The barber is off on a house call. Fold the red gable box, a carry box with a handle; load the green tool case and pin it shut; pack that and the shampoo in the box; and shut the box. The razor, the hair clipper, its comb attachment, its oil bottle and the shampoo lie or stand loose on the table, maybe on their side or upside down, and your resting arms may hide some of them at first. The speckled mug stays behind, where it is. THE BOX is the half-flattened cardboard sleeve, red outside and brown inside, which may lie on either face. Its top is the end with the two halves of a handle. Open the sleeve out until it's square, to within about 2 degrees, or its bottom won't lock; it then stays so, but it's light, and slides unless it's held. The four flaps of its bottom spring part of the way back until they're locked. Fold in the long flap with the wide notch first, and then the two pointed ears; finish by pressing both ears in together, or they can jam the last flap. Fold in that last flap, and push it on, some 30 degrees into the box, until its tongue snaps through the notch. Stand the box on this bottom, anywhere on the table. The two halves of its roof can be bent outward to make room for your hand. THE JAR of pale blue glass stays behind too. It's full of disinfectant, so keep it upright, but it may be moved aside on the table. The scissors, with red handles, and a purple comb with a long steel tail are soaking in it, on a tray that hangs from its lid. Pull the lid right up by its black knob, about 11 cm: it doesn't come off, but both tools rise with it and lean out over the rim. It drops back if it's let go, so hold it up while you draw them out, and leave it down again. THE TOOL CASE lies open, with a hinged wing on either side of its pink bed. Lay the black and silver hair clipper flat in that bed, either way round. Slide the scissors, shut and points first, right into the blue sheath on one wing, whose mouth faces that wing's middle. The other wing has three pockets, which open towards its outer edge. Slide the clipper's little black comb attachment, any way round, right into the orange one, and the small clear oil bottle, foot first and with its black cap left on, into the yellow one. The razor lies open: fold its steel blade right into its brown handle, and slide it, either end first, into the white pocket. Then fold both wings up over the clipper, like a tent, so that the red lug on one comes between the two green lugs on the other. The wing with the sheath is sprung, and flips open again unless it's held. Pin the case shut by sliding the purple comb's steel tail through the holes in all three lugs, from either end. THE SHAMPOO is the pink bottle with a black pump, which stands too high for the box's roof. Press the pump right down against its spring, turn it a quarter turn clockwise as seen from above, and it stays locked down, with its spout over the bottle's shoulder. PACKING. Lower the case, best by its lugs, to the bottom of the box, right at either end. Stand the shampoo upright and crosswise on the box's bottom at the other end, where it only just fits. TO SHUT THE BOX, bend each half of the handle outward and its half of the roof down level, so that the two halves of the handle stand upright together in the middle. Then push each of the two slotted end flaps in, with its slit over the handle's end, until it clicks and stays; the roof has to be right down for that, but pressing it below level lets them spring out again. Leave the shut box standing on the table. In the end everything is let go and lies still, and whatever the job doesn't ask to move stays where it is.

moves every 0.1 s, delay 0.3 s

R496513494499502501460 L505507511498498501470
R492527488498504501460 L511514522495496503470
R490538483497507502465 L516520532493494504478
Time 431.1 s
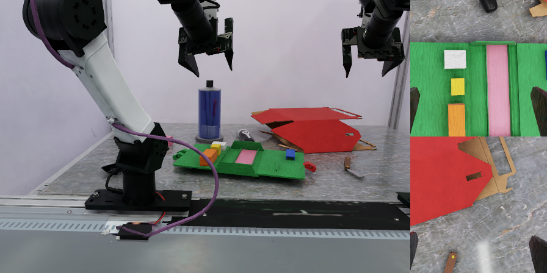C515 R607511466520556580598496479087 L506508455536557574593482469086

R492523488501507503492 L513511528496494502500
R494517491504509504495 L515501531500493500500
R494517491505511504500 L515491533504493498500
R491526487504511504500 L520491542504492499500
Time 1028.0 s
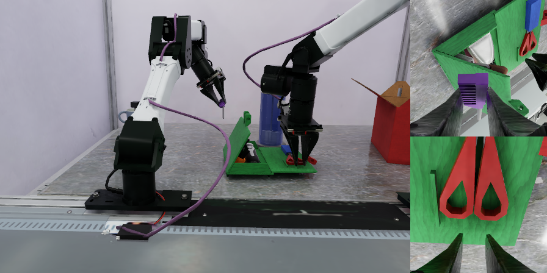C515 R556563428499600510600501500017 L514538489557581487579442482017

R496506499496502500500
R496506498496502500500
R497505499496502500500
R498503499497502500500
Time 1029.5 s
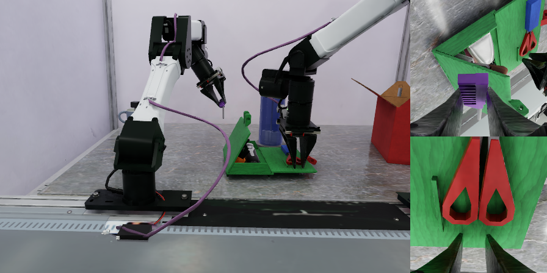C515 R555564428500600505600501498017 L514538489557581487579442482017

R502500509
R502500508
R501500508
R501500506
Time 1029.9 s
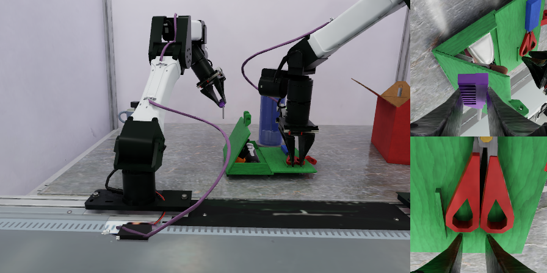C515 R555564430499600505600501496017 L514538489557581487579442482017

R501501504
R502501502
R502501502
R502501502
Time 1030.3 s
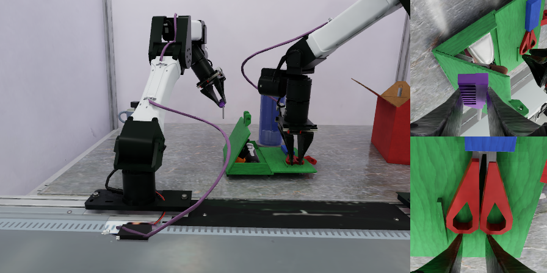C515 R555564432500600505600501496017 L514538489557581487579442482017

R502501502
R502501502
R502501502
R502501501
hold
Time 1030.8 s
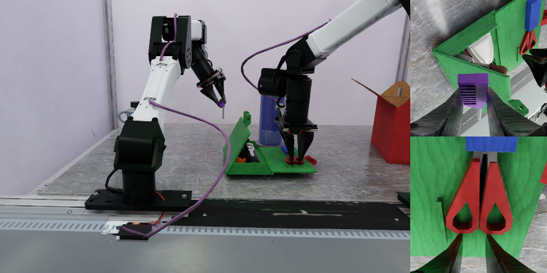C515 R555564432499600505600501497017 L514538489557581487579442482017

hold
R501486498 L497499490501505501490
R501471495 L493498479503510501490
R501459494 L490497471504515502490
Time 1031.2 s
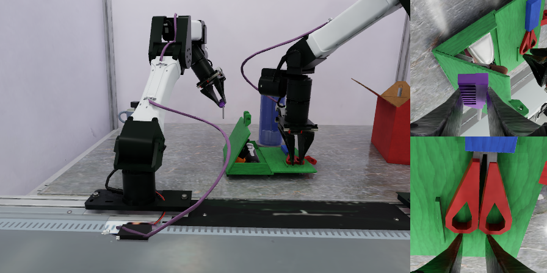C515 R555564432500600504600501498017 L514538489557581487579442482017

R503453495502502508500 L487487465510520502490
R507453495503503516500 L486480464515524501490
R507463494502503515500 L489482472514520501490
R509474493501503518484 L490485470513523501490
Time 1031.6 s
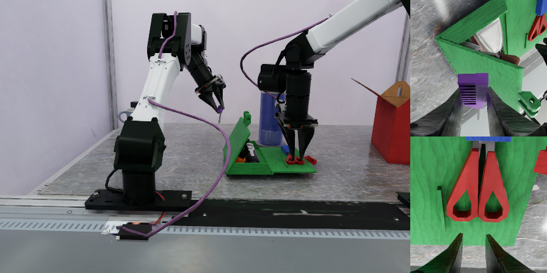C515 R555560432500600504600500498017 L512541482554581479579442480017

R506484493499502519484 L489491467512525502490
R504492491498501516491 L490496471508520502490
R501489495500501520500 L489493468510522503490
R497487498502501524500 L488490467511524502490
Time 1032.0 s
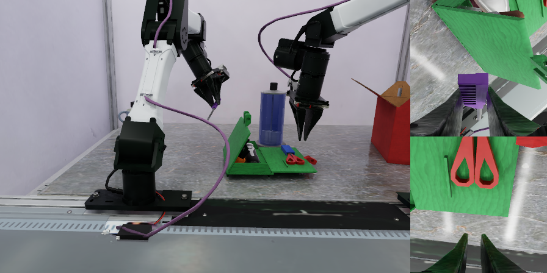C515 R559549432486599508599515493000 L508537471550584476573445459017

R500492497502501528500 L486491459511527503490
R501493499503502530500 L486490456512530503490
R498499501504501531500 L486491457512530503490
R495503501505500532500 L486493458511531503490
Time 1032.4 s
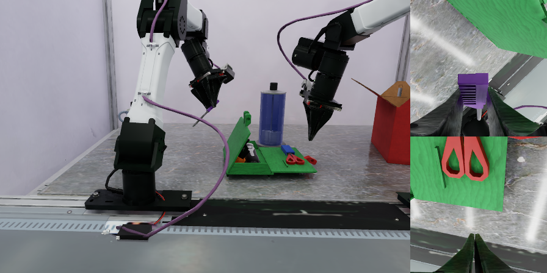C515 R564548431471595509595529488000 L505536461543586472564449442017

R494508502506500533500 L487495460511531503490
R494511503507499533500 L487496461510531504490
R492511505508499533500 L488497462510530504490
R491510506509498532500 L489496464510530504490
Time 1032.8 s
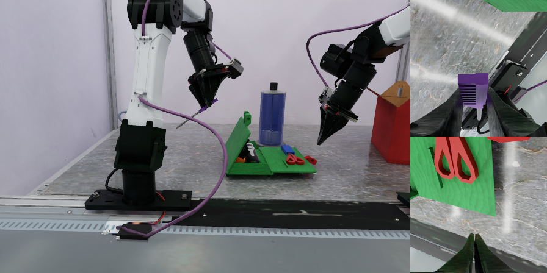C515 R569553431451587512585550482000 L502533448533589469546456423017

R490508507510498530500 L490497466509529504490
R491509506510497528500 L490498468509529504490
R491508506510497525500 L491499469508529505490
R492506505510497524500 L492500470508529505490
